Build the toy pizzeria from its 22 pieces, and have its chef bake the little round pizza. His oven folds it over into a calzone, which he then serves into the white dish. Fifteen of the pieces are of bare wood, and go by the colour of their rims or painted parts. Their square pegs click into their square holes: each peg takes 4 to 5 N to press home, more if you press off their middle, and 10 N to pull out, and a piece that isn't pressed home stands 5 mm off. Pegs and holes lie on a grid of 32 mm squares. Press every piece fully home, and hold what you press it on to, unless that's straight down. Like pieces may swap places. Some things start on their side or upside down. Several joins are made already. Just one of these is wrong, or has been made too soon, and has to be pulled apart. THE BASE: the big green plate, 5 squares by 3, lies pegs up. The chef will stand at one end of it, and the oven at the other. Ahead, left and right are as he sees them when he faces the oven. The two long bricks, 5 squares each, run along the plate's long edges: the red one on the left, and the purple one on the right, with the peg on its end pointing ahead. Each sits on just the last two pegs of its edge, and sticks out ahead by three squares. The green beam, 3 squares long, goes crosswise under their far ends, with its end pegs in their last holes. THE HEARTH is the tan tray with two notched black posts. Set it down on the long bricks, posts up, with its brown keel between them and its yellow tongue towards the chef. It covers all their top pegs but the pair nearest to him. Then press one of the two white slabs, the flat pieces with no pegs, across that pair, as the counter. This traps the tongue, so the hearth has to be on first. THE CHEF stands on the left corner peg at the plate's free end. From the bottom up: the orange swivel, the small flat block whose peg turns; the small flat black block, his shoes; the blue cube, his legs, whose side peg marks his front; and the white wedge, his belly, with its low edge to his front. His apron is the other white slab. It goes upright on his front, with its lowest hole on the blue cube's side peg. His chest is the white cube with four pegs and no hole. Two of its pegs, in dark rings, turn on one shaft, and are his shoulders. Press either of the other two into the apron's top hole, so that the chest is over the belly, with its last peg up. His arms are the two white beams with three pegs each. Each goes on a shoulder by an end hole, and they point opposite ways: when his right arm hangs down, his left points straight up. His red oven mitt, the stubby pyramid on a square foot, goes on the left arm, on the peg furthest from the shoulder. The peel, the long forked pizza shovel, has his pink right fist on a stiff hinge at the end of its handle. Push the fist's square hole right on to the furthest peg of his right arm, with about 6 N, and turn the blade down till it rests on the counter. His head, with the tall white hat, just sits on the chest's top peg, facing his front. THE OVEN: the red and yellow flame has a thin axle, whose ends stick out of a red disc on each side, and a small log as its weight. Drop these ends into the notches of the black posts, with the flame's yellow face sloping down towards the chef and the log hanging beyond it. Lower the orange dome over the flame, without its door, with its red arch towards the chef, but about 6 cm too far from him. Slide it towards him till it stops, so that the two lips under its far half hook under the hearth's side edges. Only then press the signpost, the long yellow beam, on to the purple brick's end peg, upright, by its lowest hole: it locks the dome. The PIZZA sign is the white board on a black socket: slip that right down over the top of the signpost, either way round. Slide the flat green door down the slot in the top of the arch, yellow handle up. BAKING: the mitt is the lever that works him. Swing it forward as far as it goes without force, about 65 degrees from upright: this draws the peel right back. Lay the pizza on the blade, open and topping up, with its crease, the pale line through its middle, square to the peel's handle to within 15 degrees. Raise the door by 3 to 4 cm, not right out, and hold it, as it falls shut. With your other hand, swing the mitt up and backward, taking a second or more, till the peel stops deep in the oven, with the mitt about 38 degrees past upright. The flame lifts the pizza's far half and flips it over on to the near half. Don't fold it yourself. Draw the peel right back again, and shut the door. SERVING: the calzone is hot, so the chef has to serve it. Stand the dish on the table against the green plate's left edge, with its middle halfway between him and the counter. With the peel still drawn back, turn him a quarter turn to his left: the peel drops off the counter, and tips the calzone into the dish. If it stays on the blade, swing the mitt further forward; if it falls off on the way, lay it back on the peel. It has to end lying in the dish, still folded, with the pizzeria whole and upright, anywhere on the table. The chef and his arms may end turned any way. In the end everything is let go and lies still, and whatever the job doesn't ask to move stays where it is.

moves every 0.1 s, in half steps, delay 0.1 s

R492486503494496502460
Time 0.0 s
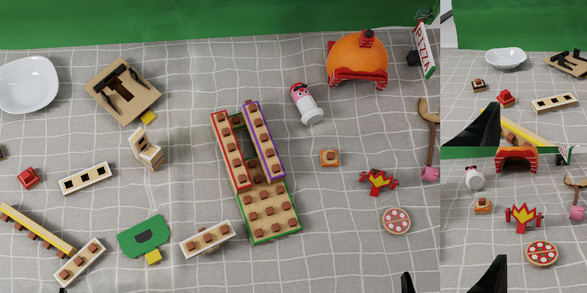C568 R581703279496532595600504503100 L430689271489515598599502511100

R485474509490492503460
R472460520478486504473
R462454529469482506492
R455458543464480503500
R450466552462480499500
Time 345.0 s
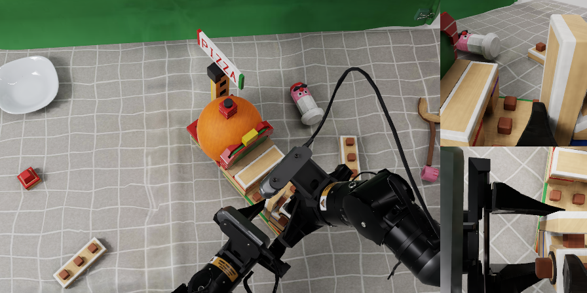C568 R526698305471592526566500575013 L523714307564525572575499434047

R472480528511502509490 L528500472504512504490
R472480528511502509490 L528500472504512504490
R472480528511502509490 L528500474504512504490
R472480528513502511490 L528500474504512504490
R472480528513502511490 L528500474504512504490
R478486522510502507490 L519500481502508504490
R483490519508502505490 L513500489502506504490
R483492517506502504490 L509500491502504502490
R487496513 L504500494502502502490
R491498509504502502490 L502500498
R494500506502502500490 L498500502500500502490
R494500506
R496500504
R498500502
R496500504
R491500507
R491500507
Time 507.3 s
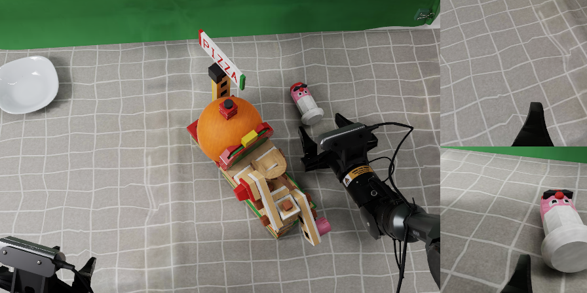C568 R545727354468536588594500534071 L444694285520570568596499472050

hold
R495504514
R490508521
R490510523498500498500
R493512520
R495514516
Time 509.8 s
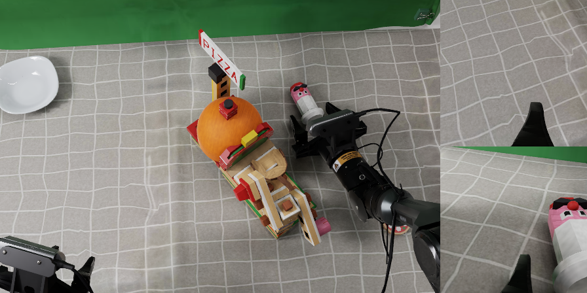C568 R542730361468536587594500535071 L444694285519570569596500473050

R500500500500500500461
R502500500500500500476
R500500500500500500487
R500500500500500500488
R500500500500500500488
R500492500
R500484500
R500468500
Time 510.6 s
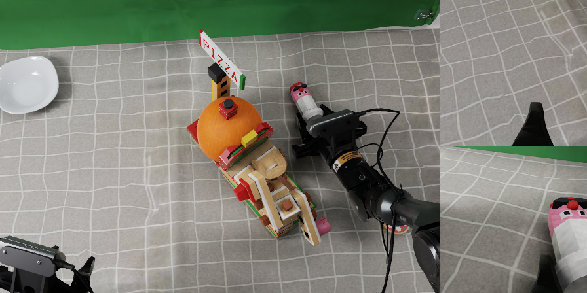C568 R542730361468537587594500535045 L444694285519570569596500473050

R500452500
R500456500
R500468502
R500482502
R500486502
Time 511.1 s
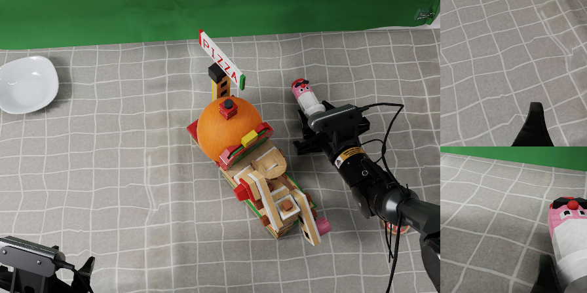C568 R542726361468538587594500535045 L444694285519570569596500473050

R500484502
R500486502
R500484502
R500484502
R500484502
R500484502
R500484502
R500486502
R500484502
R500486502
R500488502
R500490502
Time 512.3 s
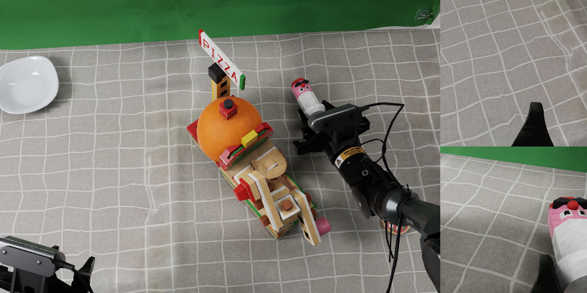C568 R542725361468538587594500535045 L444694285519570569596500473050

R500490502
R500490502
R500492500
R500496500
hold
hold
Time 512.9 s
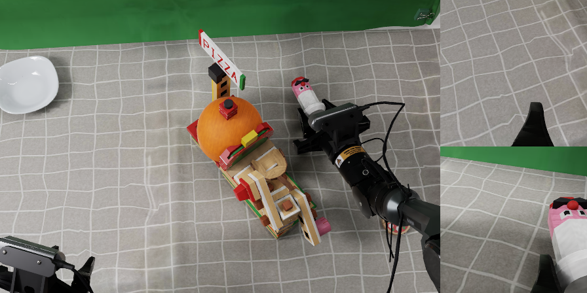C568 R542724361468537587594500535045 L444694285519570569596500473050

hold
R506492498494504504490
R514488497489508507490
R527480490479516513490
R535476485471522516490
R544476475464526519490
R546478469462530521490
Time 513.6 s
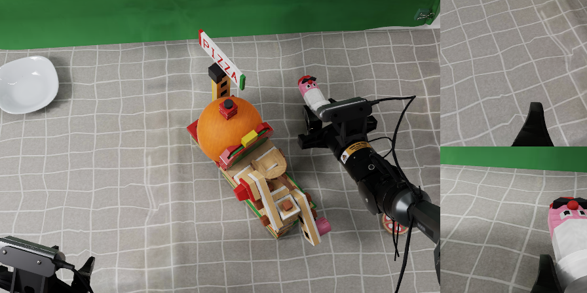C568 R546719359472546584596511526045 L444694285519570569596500473050

R547478463462532523490
R545480457462532521490
R544480451462532523490
R540480445464532523490
R539478439464534523490
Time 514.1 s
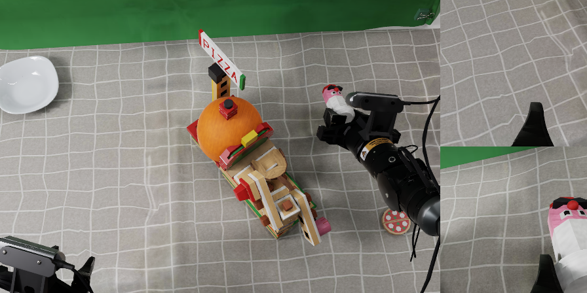C568 R554712351482562577596528500045 L444694285519570569596500473050

R537480435464532523490
R535482426462532523490
R532484422462532523490
R526488420462534523490
R524492420462532523490
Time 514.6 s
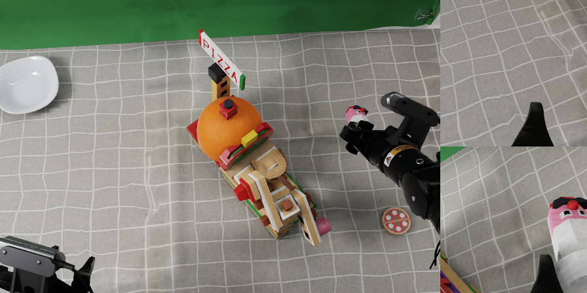C568 R560705339487574566589539475045 L444694285519570569596500473050

R520500423462532523490
R516508425462532521490
R509516430462532521490
R507522434464532521490
R502528440464532521490
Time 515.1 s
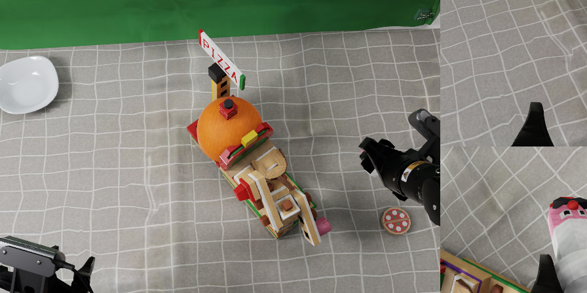C568 R563704323488587548572541444045 L444694285519570569596500473050

R498534442462532521490
R496536442460532521490
R496536440460534521490
R495534437460534519490
R493534435458532519490
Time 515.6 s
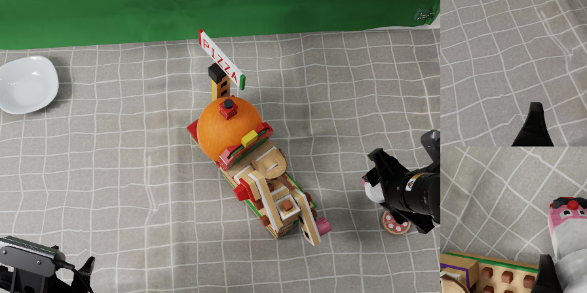C568 R563709314485594531552534422045 L444694285519570569596500473050

R491530435459532517490
R489526433457532517490
R487524433457532517490
R487522433455534517490
R487520435457532515490
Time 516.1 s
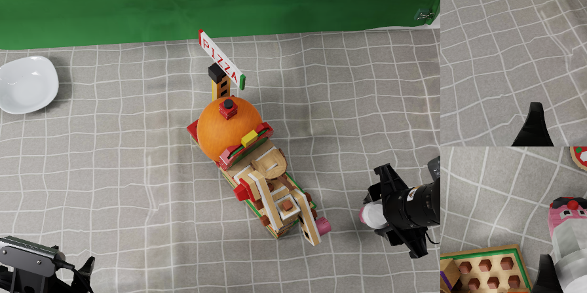C568 R561711303480597513530519406045 L444694285519570569596500473050

R486518439459528513490
R490518451467520510490
R493524465475512506490
R494530475482506505490
R495534480486504503490
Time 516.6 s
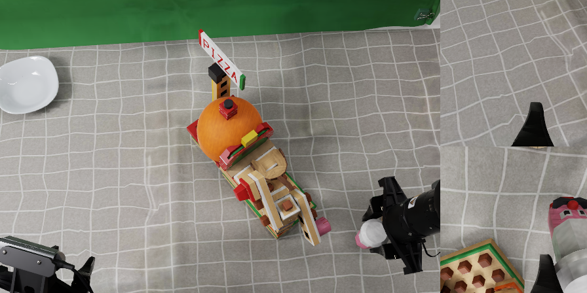C568 R560712297476597502517507402045 L444694285519570569596500473050

R495532484488504503490
R495528488490502503490
R495524490492502503490
R497524492492502501490
R497524492492502501490
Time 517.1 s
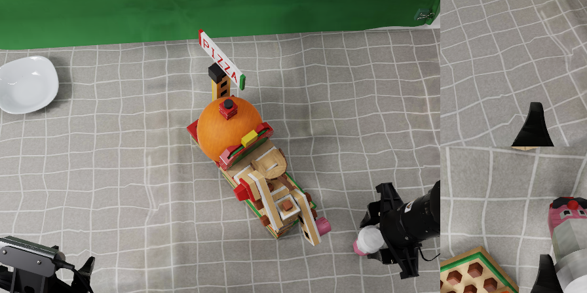C568 R560716295476597500515504401045 L444694285519570569596500473050

R497524490492500501490
R497520490492500501490
R497516490492500503490
R495514490492500503490
R495514490492500501490
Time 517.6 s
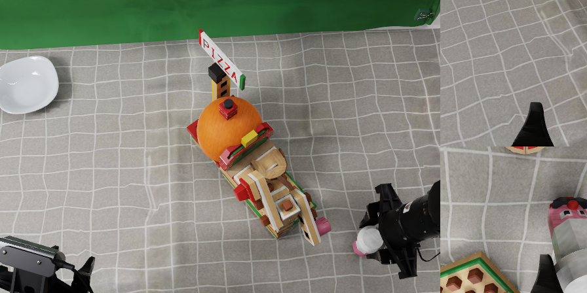C568 R560717296475597500515503401045 L444694285519570569596500473050

R497514488492500501490
R497514490492500501490
R497514490492500501490
R497514490492500501490
R497514490492500501490
R497514490492500501490
R497510490494500502490
R499506492
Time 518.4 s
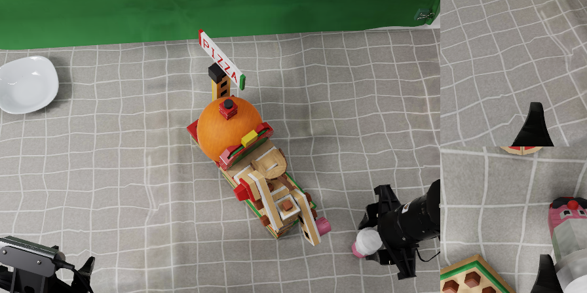C568 R560718295475597498515501401045 L444694285519570569596500473050

R498502496
hold
hold
hold
R498500500500498502520
R498500500500498502520
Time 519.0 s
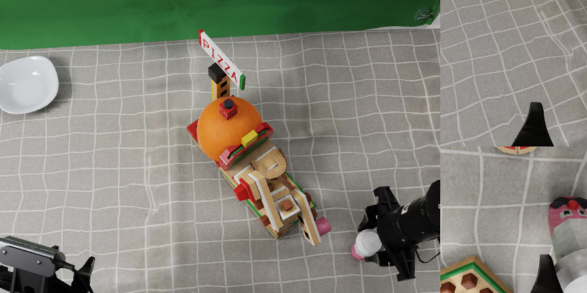C568 R560719295475597497515501401052 L444694285519570569596500473050

R500500500500500500512
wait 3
R506482500
R512462501
R514442495500498496500
R517430489504496494500
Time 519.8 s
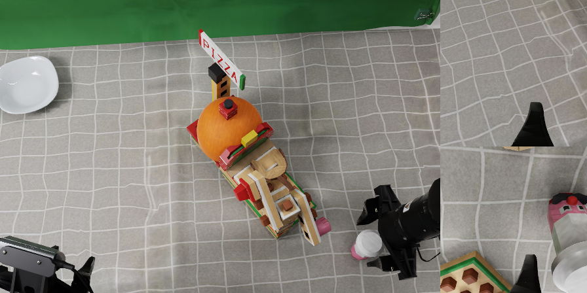C568 R560715295474597496515500401064 L444694285519570569596500473050

R516434469509488483500
R515442455514482473500
R509456453514478467500
R507468458515476465500
R504480466515476465500
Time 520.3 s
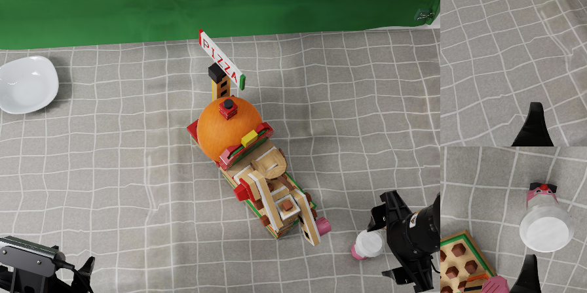C568 R561705288490599503528506404064 L444694285519570569596500473050

R504484474517476465500
R499488484519476465508
R495492492519476465508
R492496501519478463505
R491498509519478463500
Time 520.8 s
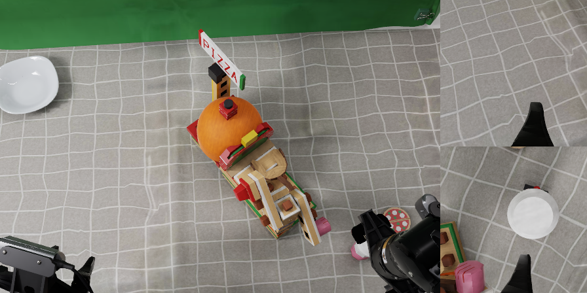C568 R558703285509599513546508412071 L444694285519570569596500473050

R493506520519480461500
R494508526519482459500
R498510530517486461500
R500510530512490467500
R502506526510494473500
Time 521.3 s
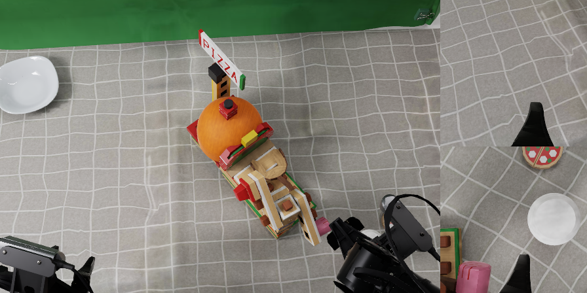C568 R556707288532591527561502420072 L444694285519570569596500473050

R505504520507496482500
R507504517507498488500
R509506515505500492500
R509510513504500494500
R509512513
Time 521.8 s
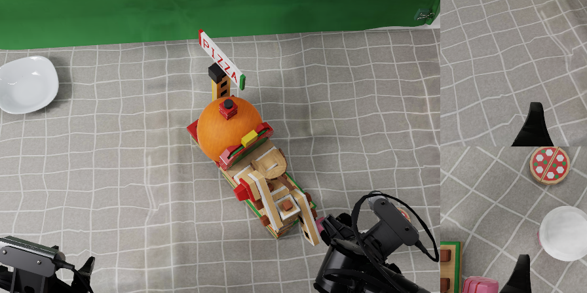C568 R556709291538588530562500422072 L444694285519570569596500473050

R507510511
R507504509
R506500506
R506498504
R506498504
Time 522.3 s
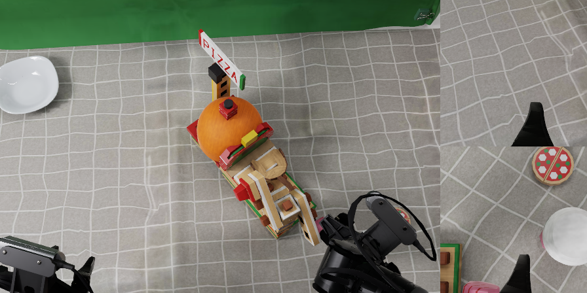C568 R556710291538587530562500422072 L444694285519570569596500473050

R506498504
R506498504
R506498506
R506498504
R504498502
R504498502
R504500502
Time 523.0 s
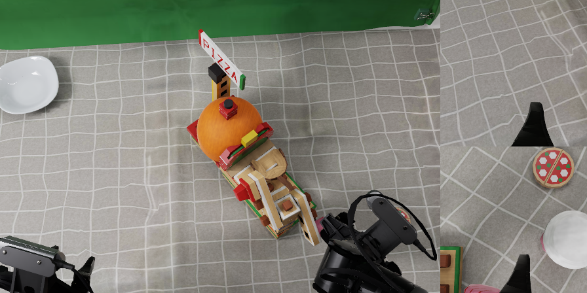C568 R557710292539587531562500422072 L444694285519570569596500473050

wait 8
R506512504
R511522509
R511524511
R509522511
R507520509
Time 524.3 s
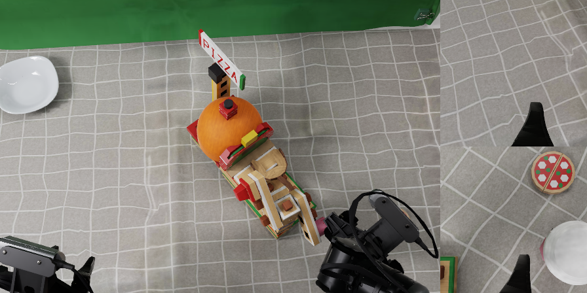C568 R559714293540587531562500422072 L444694285519570569596500473050

R507518509
R505516508
R505514508
R504510504
R502508504
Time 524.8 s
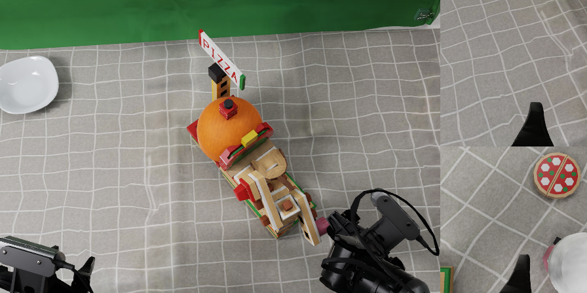C568 R561717295539587531562500422072 L444694285519570569596500473050

R502508504
R502506504
hold
hold
hold
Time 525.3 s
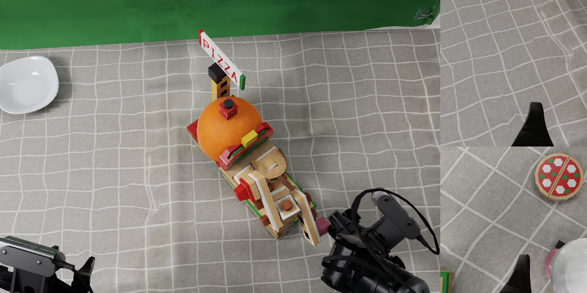C568 R561718295539587531562500422072 L444694285519570569596500473050

hold
R498500500500500498460
R498500500500500498460
R500500500500500498475
R500498500500500500488
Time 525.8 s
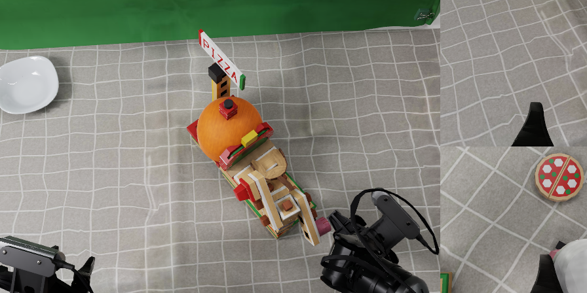C568 R561718295540586531562500421045 L444694285519570569596500473050

R500498498500500500488
R500498498500500500488
R498490498
R500484498
R500466498
R500450500
R498456500
R498472496
R496484496
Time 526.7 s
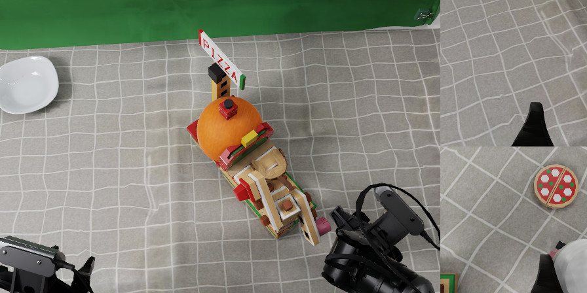C568 R562714296541586531562499421045 L444694285519570569596500473050

R496488496
R496488496
R496488496
R496488496
R496488498
R496488498
R496492498
R496492498
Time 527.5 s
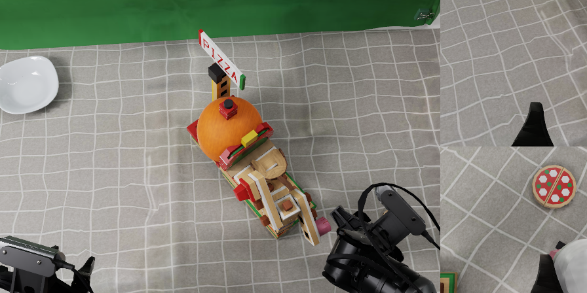C568 R562713296541586531562499421045 L444694285519570569596500473050

R496492498
R498492498
R498492498
R496492498
R496494498
R498494498
R496494498
R496494498
R496494498
R490486499498492502490
R486478499496486504490
R476466498494472506490
R470458496492462505490
R468454496492456505490
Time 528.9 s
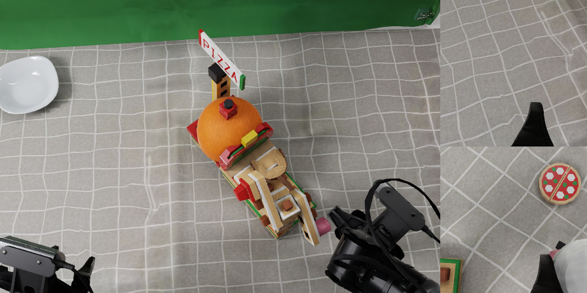C568 R559709295535588533571499429045 L444694285519570569596500473050

R466452494492454505490
R467450492494452506490
R467450492496450504490
R469448490498450504490
R469448490498450504490
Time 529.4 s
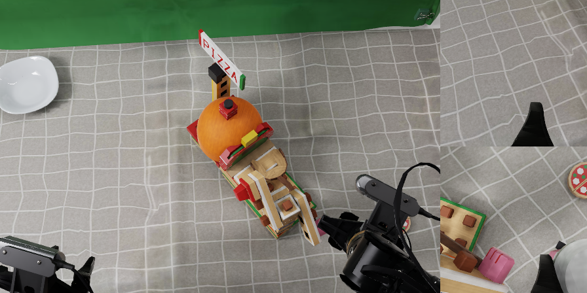C568 R553699294520590538590498456045 L444694285519570569596500473050

R471446488500450504490
R471446488502450504490
R471446486502450504490
R473444486504450504490
R473444484506450502490
